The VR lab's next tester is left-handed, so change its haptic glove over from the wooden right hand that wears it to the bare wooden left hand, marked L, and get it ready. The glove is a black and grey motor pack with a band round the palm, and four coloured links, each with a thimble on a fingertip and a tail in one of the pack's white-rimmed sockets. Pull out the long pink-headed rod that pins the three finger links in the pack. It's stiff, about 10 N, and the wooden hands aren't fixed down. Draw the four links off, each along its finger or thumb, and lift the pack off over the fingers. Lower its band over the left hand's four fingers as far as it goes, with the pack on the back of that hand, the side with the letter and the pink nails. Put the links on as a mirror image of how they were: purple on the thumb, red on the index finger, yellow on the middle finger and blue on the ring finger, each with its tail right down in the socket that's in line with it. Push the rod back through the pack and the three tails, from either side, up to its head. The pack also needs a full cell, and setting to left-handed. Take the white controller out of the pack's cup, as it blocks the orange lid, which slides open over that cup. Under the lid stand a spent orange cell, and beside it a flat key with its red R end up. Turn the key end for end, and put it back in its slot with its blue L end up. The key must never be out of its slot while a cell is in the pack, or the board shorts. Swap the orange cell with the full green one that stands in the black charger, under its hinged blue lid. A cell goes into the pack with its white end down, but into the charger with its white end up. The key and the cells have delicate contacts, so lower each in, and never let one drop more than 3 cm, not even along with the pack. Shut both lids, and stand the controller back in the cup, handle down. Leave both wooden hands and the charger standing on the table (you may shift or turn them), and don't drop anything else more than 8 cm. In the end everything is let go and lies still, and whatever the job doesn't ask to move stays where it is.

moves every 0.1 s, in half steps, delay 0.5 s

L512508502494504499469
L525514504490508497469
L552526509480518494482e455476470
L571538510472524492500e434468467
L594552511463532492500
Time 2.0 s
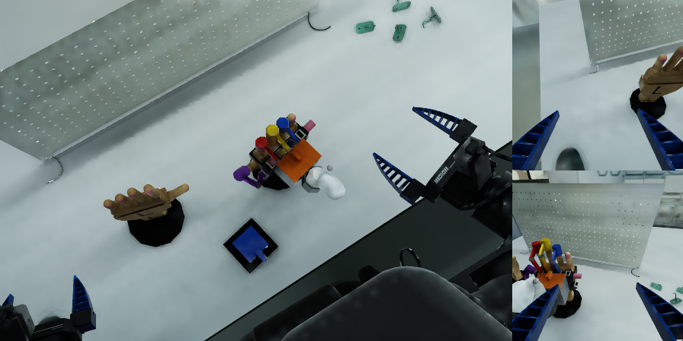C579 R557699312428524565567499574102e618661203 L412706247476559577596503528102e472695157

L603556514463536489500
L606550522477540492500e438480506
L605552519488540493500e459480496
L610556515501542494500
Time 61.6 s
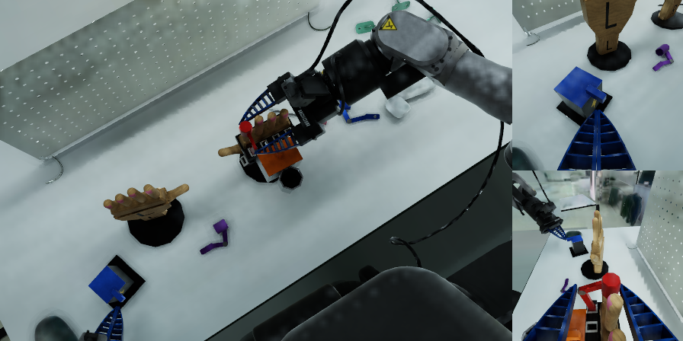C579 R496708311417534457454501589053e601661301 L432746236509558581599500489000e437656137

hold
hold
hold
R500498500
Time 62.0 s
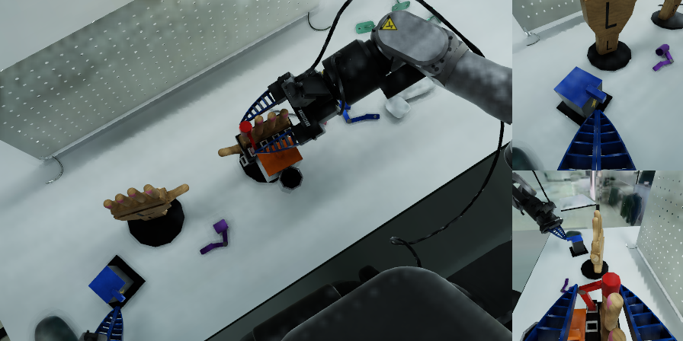C579 R496708311417534457454501589053e601660301 L432746236509558581599500489000e437656137

R500494500
R500484500
R501476498
R500462500
R500452500
R505444498502498496500
R513444498502498492500
R534456495503496477500
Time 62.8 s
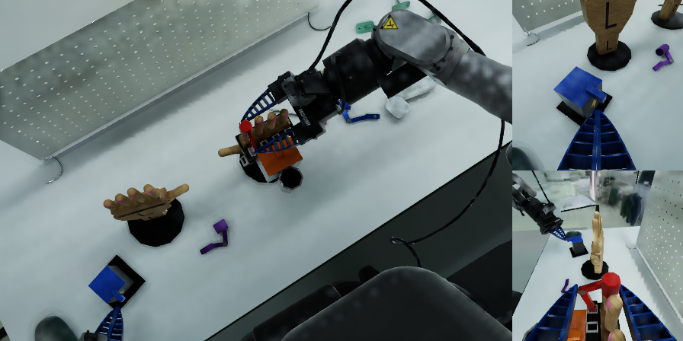C579 R496706311417534457454501589053e602659301 L432746236509558581599500489000e437656137

R554468492503494461500
R572500500506492451500
R583526510506494446500
R584558524506498451500
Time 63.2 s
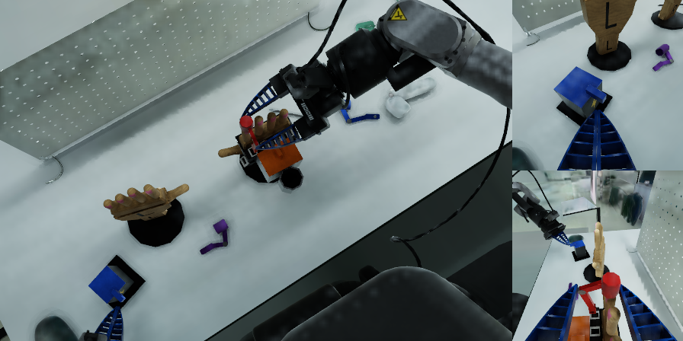C579 R498696310418537456454503589053e605651302 L432746236509558581599500489000e437656137

R580574537507502456500
R581588540509504457500
R577588538510502460500
R578590528518496457500
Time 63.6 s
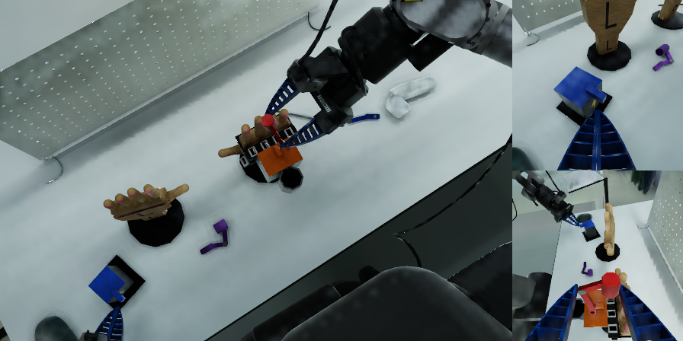C579 R512696310437563454454518587053e607640305 L432746236509558581599500489000e437656137

R580590520525492457500
R580588506534484457500
R584592499541480456500
R583590492543476457500
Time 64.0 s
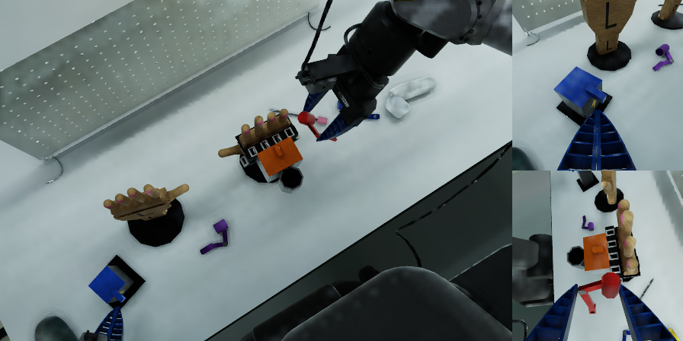C579 R529713318459582460462525589053e605637306 L432746236509558581599500489000e437656137

R583590489541476456500
R567586485534478461500
R558584481527482469500
R538574484515488481500
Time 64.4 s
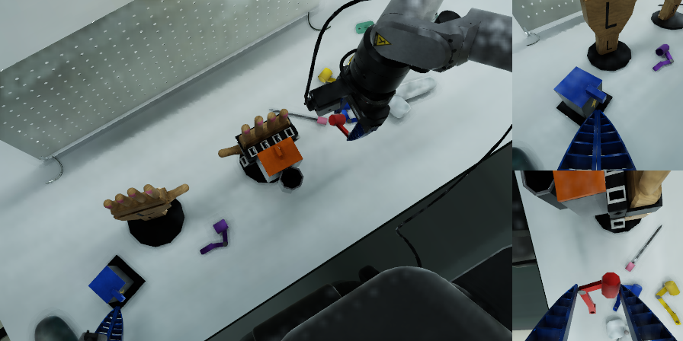C579 R547733323492598482462513591053e603638307 L432746236509558581599500489000e437656137

R523566483504494488500
R509548496503498495500
R505536494
R501522498e486500504
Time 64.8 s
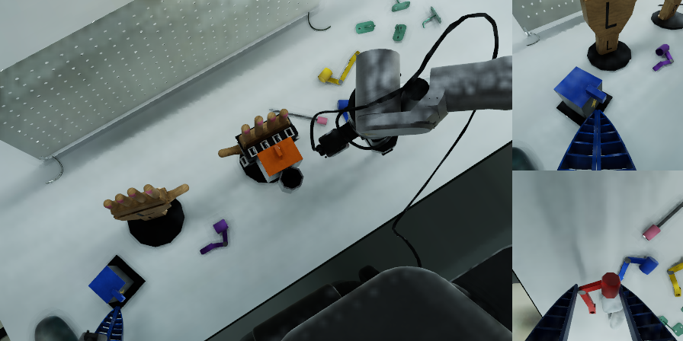C579 R562750324520597513451499587053e600645307 L432746236509558581599500489000e437656137

R503512499e487494507
R500504500
hold
hold
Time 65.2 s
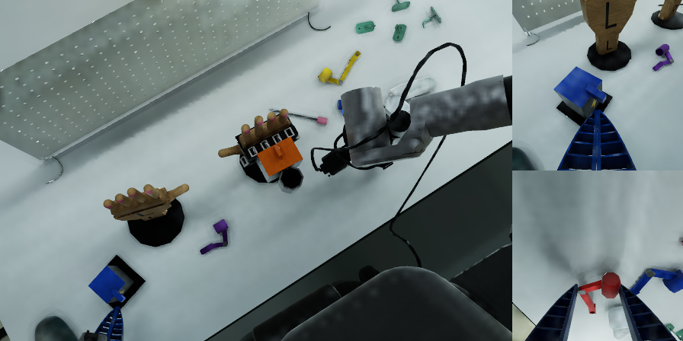C579 R564760322524596515448499586053e596652307 L432746236509558581599500489000e437656137

hold
hold
hold
hold
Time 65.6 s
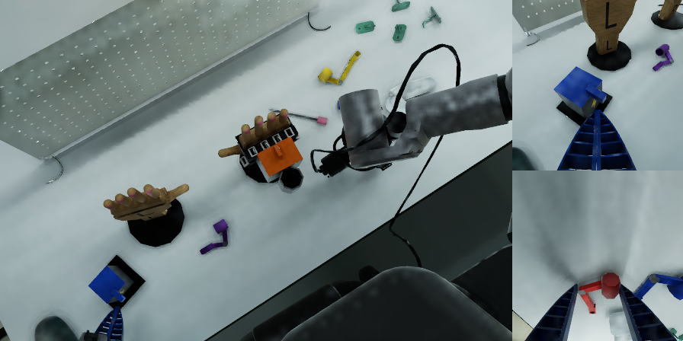C579 R564762322525596515448500586053e595652307 L432746236509558581599500489000e437656137

hold
R500504500500500500514 L500504504
R500504500500500500511 L502508510
R501496498500500500506 L504514518
R501490498 L505518525
R500470500499500502500 L504508527499502502500
R496454503 L505498525
R478436502496502516500 L502476517
